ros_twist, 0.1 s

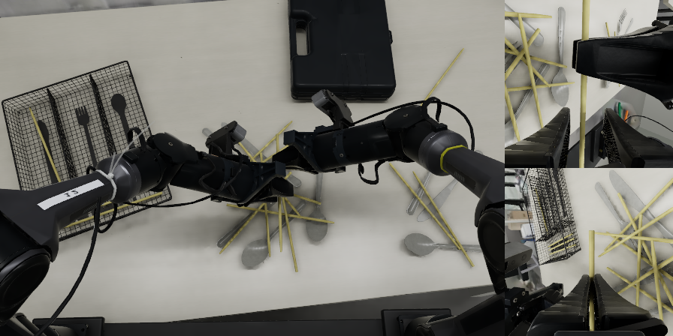R 293 -69 133, 8 78 -63, 0 -63 -78, 4. L 236 -62 135, -1 -78 -62, -2 -62 78, 31. Camera -2 0 849, 37 -3 -93, -3 -100 2

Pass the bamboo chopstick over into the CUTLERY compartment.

right_twist: {linear: {x: 0.000, y: 0.000, z: 0.000}, angular: {x: 0.00, y: 0.00, z: 0.00}}
right_gripper: {position: 0.000}
left_twist: {linear: {x: 0.000, y: 0.000, z: 0.000}, angular: {x: 0.00, y: 0.00, z: 0.00}}
left_gripper: {position: 0.032}
